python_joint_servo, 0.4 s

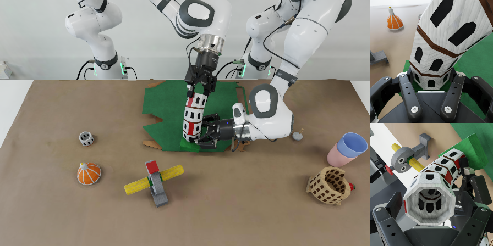R joints 30 9 28 -111 -64 114 -132, 481 34 224, 75 -25 -61, -34 63 -69, 87. L joints 20 33 -48 -111 -56 127 122, 540 23 106, -17 -89 -42, -98 19 0, 63. Camera 1045 -31 878, -58 3 -81, 2 100 2
right.servo_j([0.526, 0.158, 0.491, -1.936, -1.113, 1.997, -2.302])
right.gripper.move(0.087)
left.servo_j([0.357, 0.573, -0.839, -1.943, -0.978, 2.223, 2.126])
left.gripper.move(0.063)

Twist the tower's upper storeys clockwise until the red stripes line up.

right.servo_j([0.526, 0.156, 0.493, -1.936, -1.113, 1.998, -2.299])
right.gripper.move(0.023)
left.servo_j([0.356, 0.573, -0.836, -1.943, -0.979, 2.225, 2.127])
left.gripper.move(0.024)
